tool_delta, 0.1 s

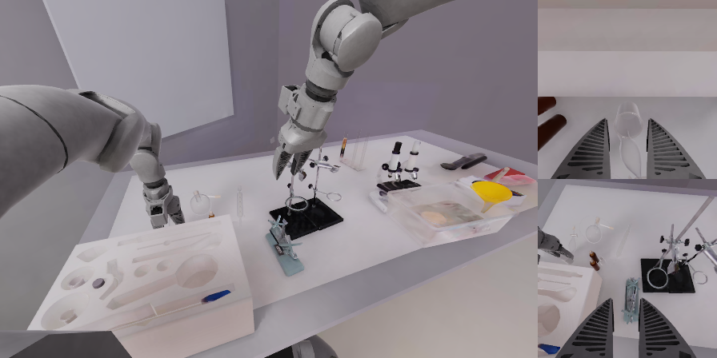R 44 274 515, -19 90 40, 89 -1 45, 44. L -359 577 600, -4 99 13, -95 0 -31, 65. Base. Camera 636, 0 50 87, 100 0 0

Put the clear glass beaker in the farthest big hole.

R500500500500500500501 L503500504500500500494 B500500500
